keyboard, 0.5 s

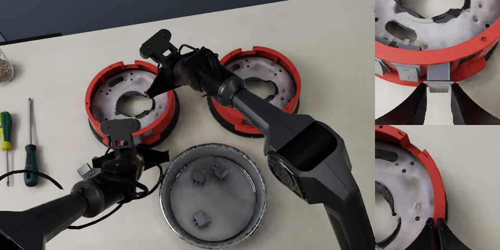R -90 766 497, -42 80 43, 71 0 70, 0. L -152 794 314, -1 79 61, 100 -3 6, 24. Camera 852, -4 90 43, 100 4 0

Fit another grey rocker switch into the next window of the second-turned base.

R> s1 L> d4 r3 w15 k6 q8 x24
